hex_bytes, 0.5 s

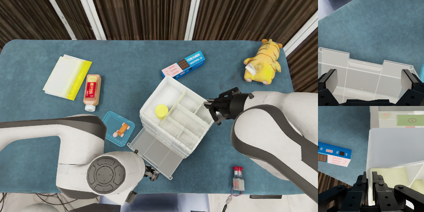R 156 603 232, -50 78 38, -60 0 -80, 5. L -67 730 57, 11 98 13, -90 5 44, 80. Camera 845, -1 94 35, 100 1 0

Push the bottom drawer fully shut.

800800800800800800FFF7FA7EB9F780F7B09740FB
